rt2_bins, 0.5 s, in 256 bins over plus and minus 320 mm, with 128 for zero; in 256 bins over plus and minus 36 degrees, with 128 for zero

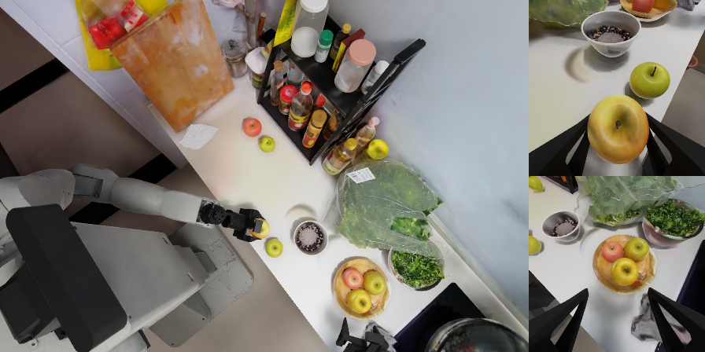R 424 -488 140, 57 43 -70, 61 -80 0, 89. L 366 -59 38, 46 -60 -65, -80 -60 0, 68. Camera 341 -112 1110, 14 18 -97, 79 -62 0

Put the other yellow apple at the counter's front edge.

0 128 128 128 128 128 128 0 128 128 129 128 128 128 180
